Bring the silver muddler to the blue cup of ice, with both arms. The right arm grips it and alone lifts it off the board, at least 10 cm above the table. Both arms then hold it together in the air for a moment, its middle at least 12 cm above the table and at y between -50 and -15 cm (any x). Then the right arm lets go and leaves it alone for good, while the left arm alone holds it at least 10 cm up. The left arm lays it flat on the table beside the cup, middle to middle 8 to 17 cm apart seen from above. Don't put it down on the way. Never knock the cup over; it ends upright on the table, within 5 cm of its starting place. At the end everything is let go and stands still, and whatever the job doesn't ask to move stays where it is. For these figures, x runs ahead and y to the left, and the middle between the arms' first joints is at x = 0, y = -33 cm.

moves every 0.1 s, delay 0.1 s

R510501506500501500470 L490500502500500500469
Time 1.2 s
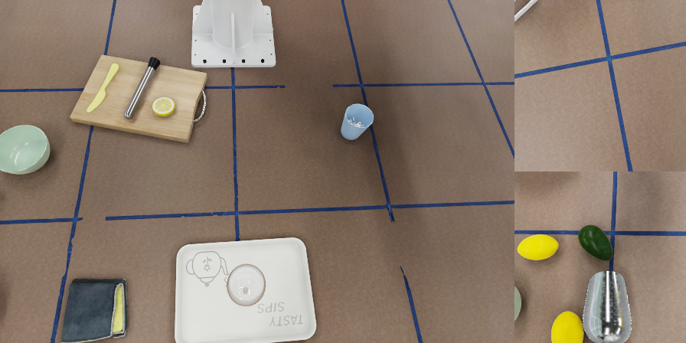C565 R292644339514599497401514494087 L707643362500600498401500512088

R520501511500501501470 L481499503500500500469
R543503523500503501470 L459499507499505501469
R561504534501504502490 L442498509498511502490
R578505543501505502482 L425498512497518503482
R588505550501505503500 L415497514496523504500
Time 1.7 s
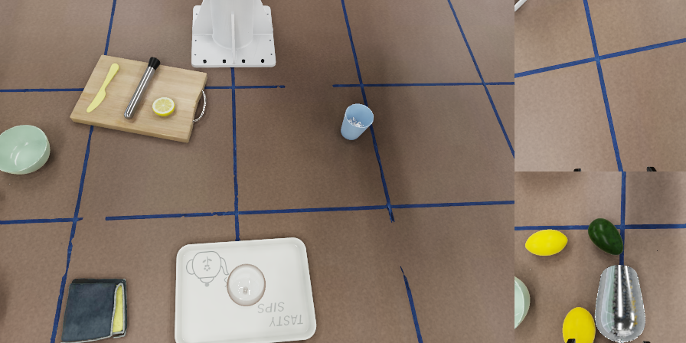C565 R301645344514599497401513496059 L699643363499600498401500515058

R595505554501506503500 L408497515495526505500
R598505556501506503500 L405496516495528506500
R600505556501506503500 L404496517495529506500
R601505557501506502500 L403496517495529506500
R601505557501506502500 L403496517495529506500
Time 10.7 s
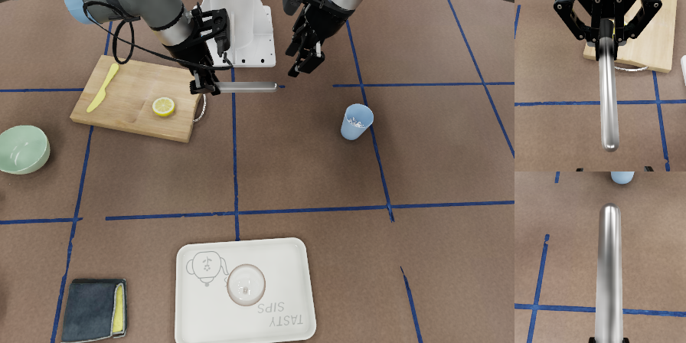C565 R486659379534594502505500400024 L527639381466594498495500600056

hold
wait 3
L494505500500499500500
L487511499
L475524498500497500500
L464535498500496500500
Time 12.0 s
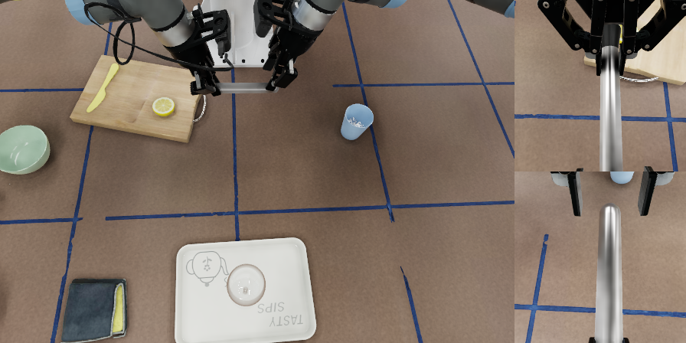C565 R486659379534594502505500400024 L515653380466594497491500600056

L489521499
L494513499
L497507499
L499504500
L500502500
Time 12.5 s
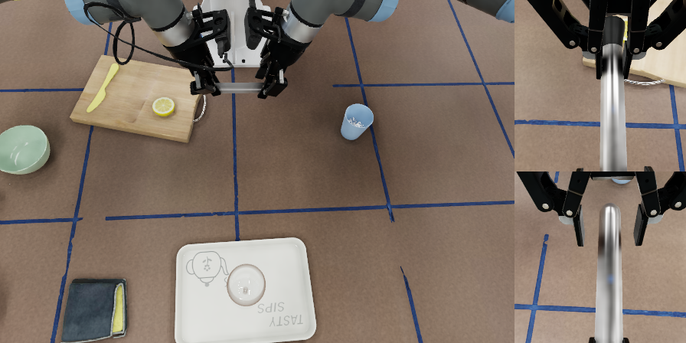C565 R486659379534594502505500400024 L511659380466594497491500600056

hold
hold
hold
hold
L501500500500500500460
L500499500500500500460
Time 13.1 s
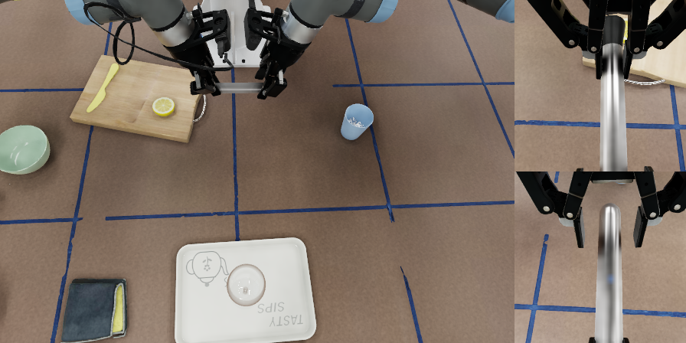C565 R486659379534594502505500400024 L511659380466594497491500600056

L500499500500500500460
hold
L500499500500500500460
L500499500500500500470
L500499500500500500476
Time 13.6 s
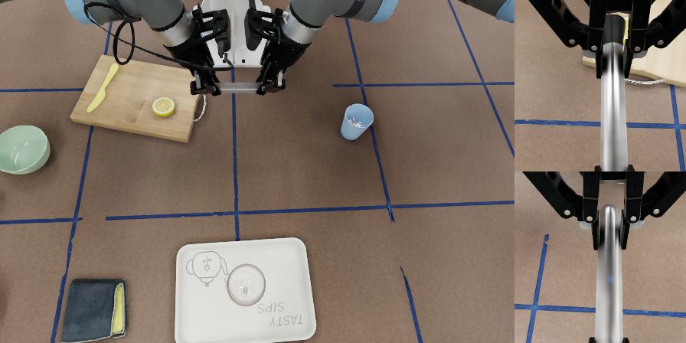C565 R486659379534594502505500400024 L511659380466594497491500600025

L500499500500500500476
L499499500500500500476
L499499499
L499500499
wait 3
R499500500500500500540
R500500500500500500540
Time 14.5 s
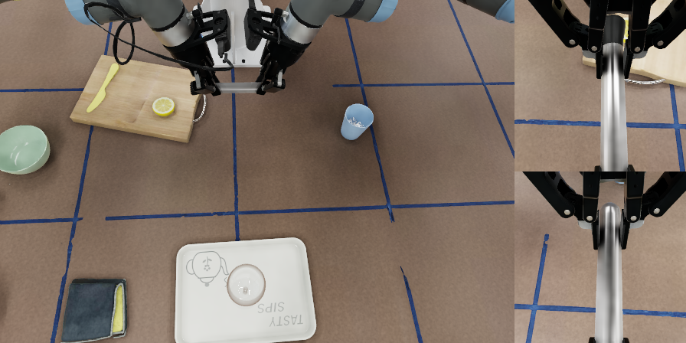C565 R486659379534594502505500400024 L511659380466594497491500600025

R500500500500500500540
R500499500500500500540
R496490500500500500535
R493481500500500500519 L502501501
R482462499 L512502504
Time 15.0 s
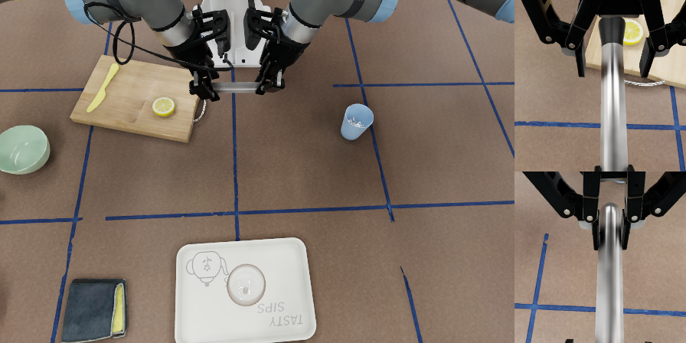C565 R486659379534594502505500400063 L511659380466594497491500600025

R471447497 L522503508
R456444497 L543504516
R444445496 L560506522
R443456497 L576507528500501499490
R445467497 L586508532
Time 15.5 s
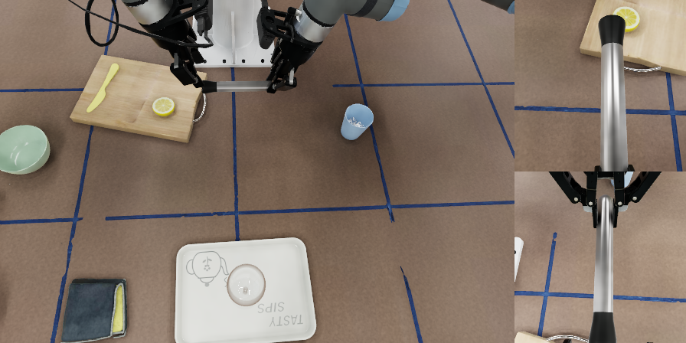C565 R476645378534594502505500400066 L520660383466594497490500600025

R458478498 L592508535
R469486498 L596508536500502499490
R481491498 L597508536
R489495499 L598508537500502498490
R494497499 L597513536
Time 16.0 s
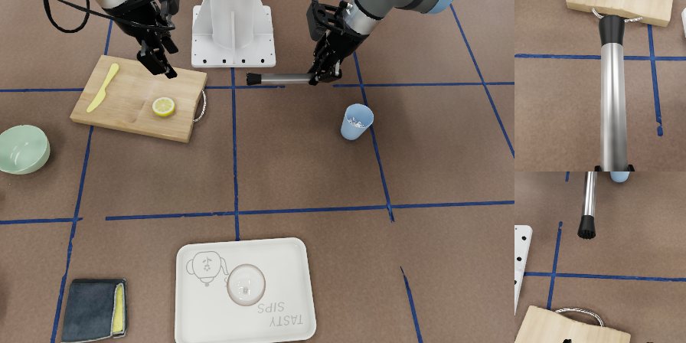C565 R464639378534594502505500400066 L548663393467594497492500600025

R497498499 L597517536500502498490
R498499499 L593529535
R499499499 L589539534500502498490
L577552529
L566562525
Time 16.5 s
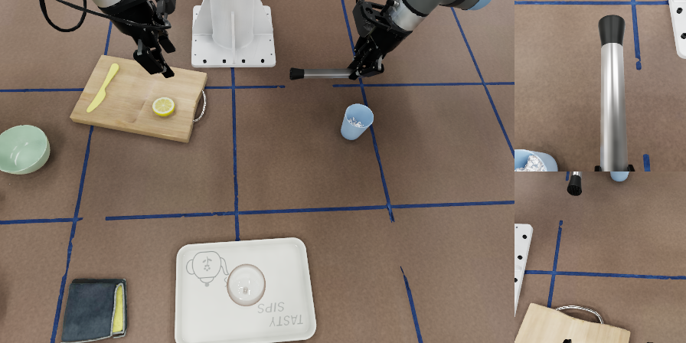C565 R463638378534594502505500400066 L576670403469595498493500600025

L550564519
L536563515
L524554510
L516545507
L509534505
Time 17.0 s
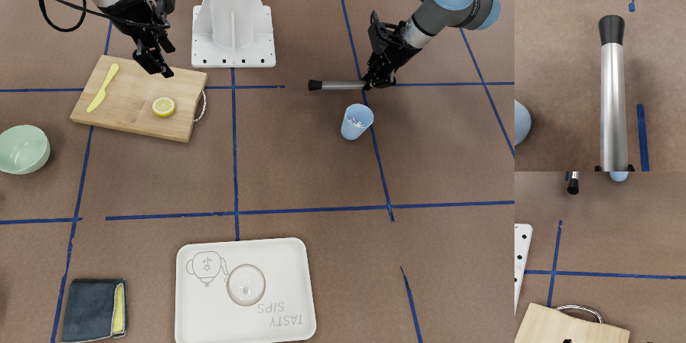C565 R463638377534594502505500400066 L591688409470595498494500600025

L505526503
L503518502
L501513502
L500508501
L500505501
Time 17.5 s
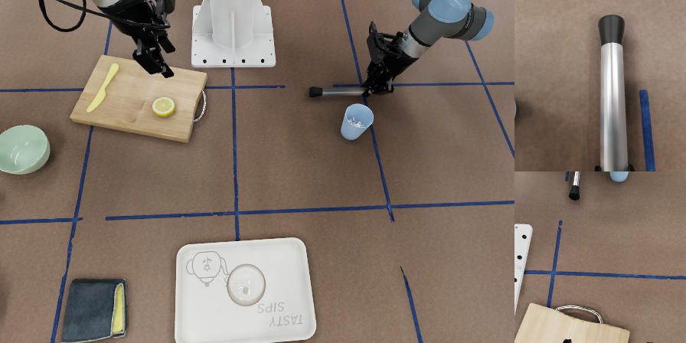C565 R463638377534594502505500400066 L592696410470595498494500600025

L500503501
hold
hold
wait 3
L500499500500501500533
L500499500500501500533
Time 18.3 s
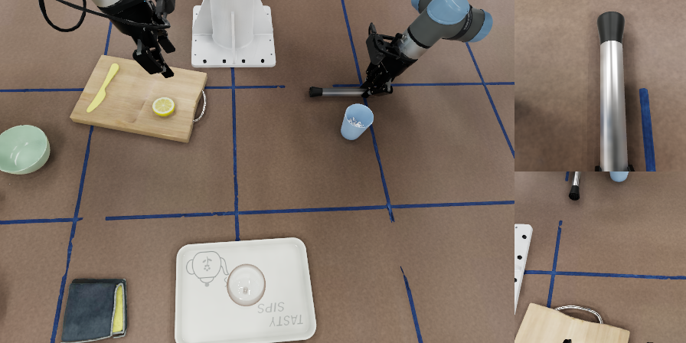C565 R463638377534594502505500400066 L593697410470595498494500600025

L500499500500500500533
L500499500500500500533
L504488500500500500526
L507476500500500500511
L515454500
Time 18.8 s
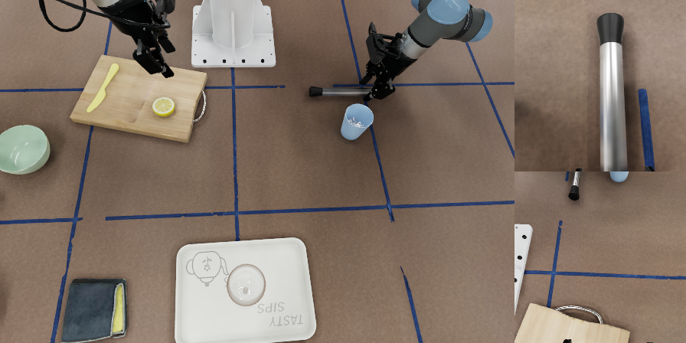C565 R463638377534594502505500400066 L593696410470595498495500600058

L521434501
L522431501
L522433501
L517449501
L512463501
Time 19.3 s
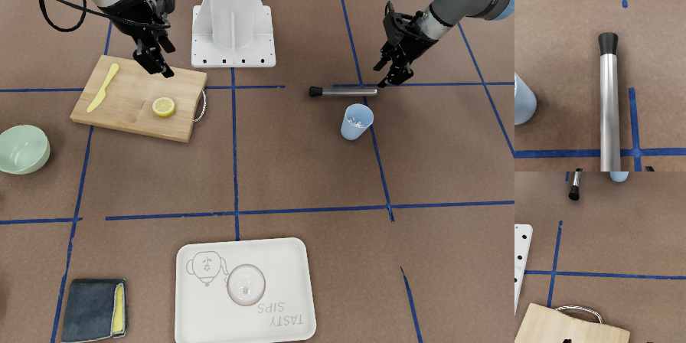C565 R463638377534594502505500400066 L598679410470595498495500600057

L508478501
L505488501
L503494501
L502497500
hold
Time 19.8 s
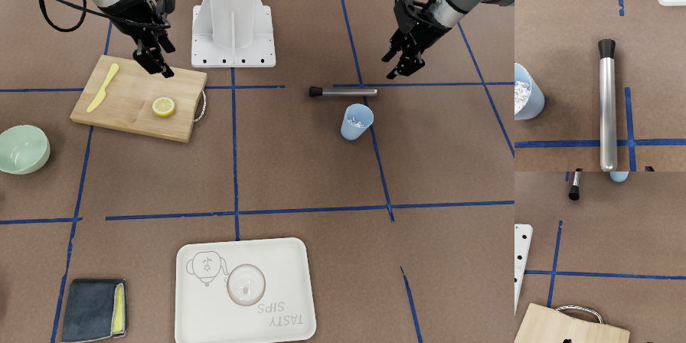C565 R463638377534594502505500400066 L600672410470595498495500600057

hold
hold
hold
hold
hold
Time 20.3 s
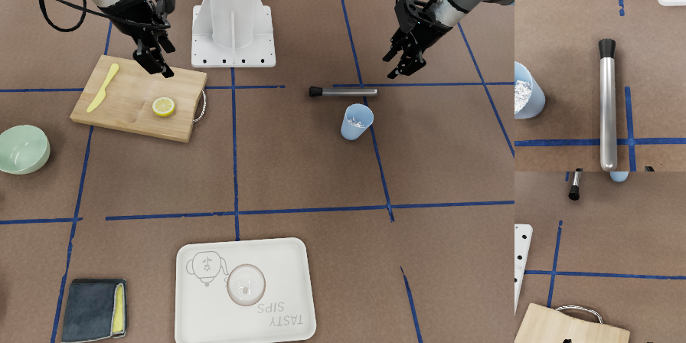C565 R463638377534594502505500400066 L600672410470595498495500600057

hold
hold
hold
hold
hold
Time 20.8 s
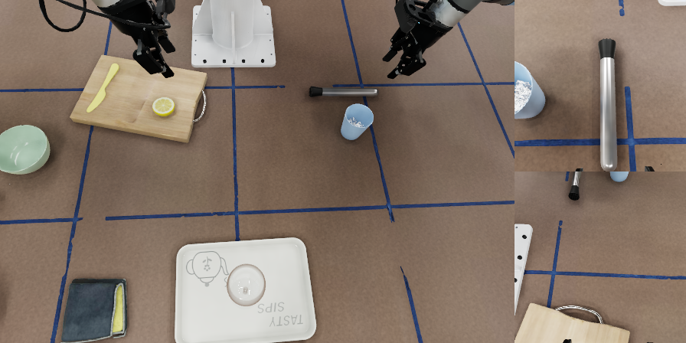C565 R463638377534594502505500400066 L600672410470595498495500600057

hold
hold
hold
hold
hold
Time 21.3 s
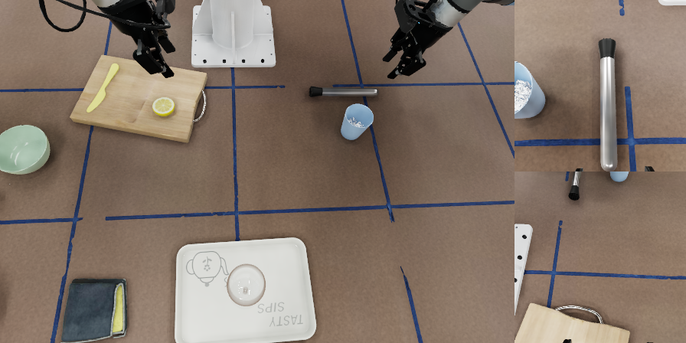C565 R463638377534594502505500400066 L601672410470595498495500600057

done
